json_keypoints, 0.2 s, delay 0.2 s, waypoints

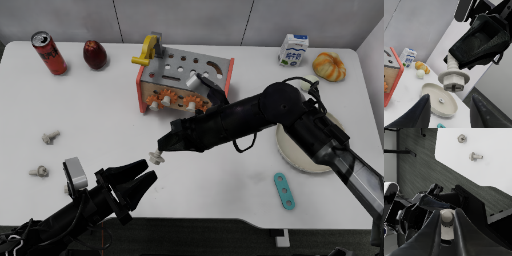R 205 32 323, -10 81 -57, 20 -55 -81, 10. L 161 72 290, 62 -79 1, -66 -51 55, 34. Camera -2 -5 851, 41 -1 -91, 3 -100 3
{"right": {"points": [216.5, -65.7, 391.9, 201.8, 40.0, 335.2, 207.6, 23.7, 311.0]}, "left": {"points": [86.8, 166.5, 288.4, 142.7, 58.1, 304.9, 178.7, 85.8, 274.9]}}

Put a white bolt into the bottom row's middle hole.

{"right": {"points": [215.7, -65.3, 391.6, 201.8, 37.6, 330.5, 205.7, 26.5, 314.3]}, "left": {"points": [95.7, 155.2, 293.6, 151.2, 46.8, 310.8, 186.9, 73.6, 281.0]}}
